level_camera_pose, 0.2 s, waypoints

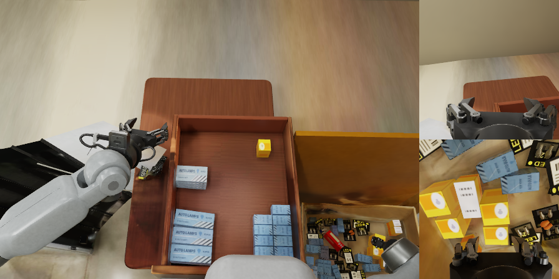R 745 1540 285, 23 90 37, -93 9 35, 61. L -167 858 491, 16 57 81, 98 -2 -18, 89. Camera 1249, 0 89 45, 100 0 0
R686885321523590537407509535061 L458714373516557581598498482089

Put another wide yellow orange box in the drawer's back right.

R686889322523590537407509536062
